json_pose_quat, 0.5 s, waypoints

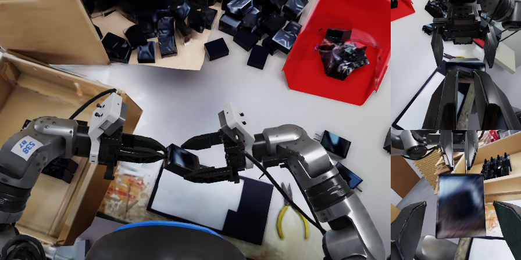R 230 8 196, -19 98 -10, 87 12 -48, 66. L 237 58 220, -3 -96 -27, -88 -11 46, 14. Camera 91 -8 753, 33 1 -94, 4 -100 0
{"right": {"position": [0.230, 0.008, 0.196], "rotation": [0.609, -0.598, -0.437, -0.284], "gripper": 0.066}, "left": {"position": [0.237, 0.058, 0.220], "rotation": [0.523, 0.681, -0.416, 0.299], "gripper": 0.014}}

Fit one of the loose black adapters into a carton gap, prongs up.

{"right": {"position": [0.243, -0.133, 0.161], "rotation": [0.391, -0.783, -0.444, -0.194], "gripper": 0.072}, "left": {"position": [0.253, 0.188, 0.203], "rotation": [0.370, 0.834, -0.302, 0.276], "gripper": 0.000}}
